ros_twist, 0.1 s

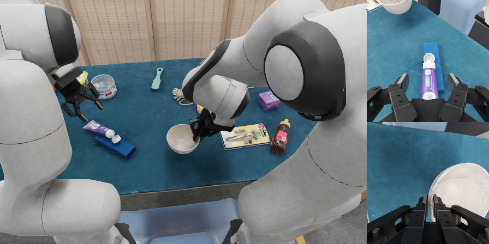R 337 -77 89, -11 36 -93, -6 93 36, 8. L 430 309 134, -39 -55 -74, -81 59 -1, 64. Camera -200 0 871, 62 -3 -79, -4 -100 0

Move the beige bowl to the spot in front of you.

right_twist: {linear: {x: -0.029, y: 0.014, z: -0.064}, angular: {x: -0.03, y: 0.00, z: 0.03}}
right_gripper: {position: 0.000}
left_twist: {linear: {x: -0.002, y: -0.003, z: 0.001}, angular: {x: 0.00, y: 0.00, z: 0.00}}
left_gripper: {position: 0.064}
